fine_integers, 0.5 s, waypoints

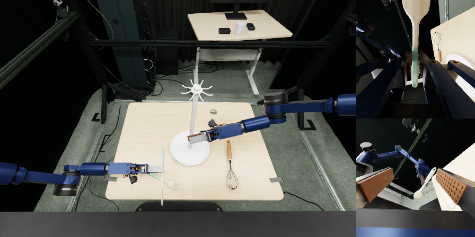R 349 -34 288, -20 97 -11, 60 3 -80, 75. L 283 74 185, -1 -100 -1, 31 1 -95, 12. Base. Camera 24 1 803, 64 0 -77, 0 -100 -1
34899,-3439,28768,-15470,-6889,-3317,7540,28294,7433,18466,3371,20582,-20443,1172,0,0,0

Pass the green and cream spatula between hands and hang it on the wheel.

33189,1479,20064,-15596,-2468,-2524,7540,28287,7447,18490,3368,20584,-20451,0,0,0,-5
